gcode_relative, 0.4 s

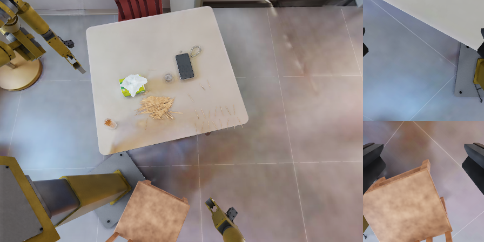R 456 -436 138, 10 6 -99, 8 -100 -5, 67. L 353 480 134, 1 -2 -100, 2 -100 2, 90. Camera 431 -220 952, 17 19 -97, 78 -63 1

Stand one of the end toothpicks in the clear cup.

T1 G91 G1 X48.1 Y98.3 Z-16.6 A5.2 B-13.1 C14.7 S69.6
T2 G91 G1 X0.0 Y-0.4 Z0.0
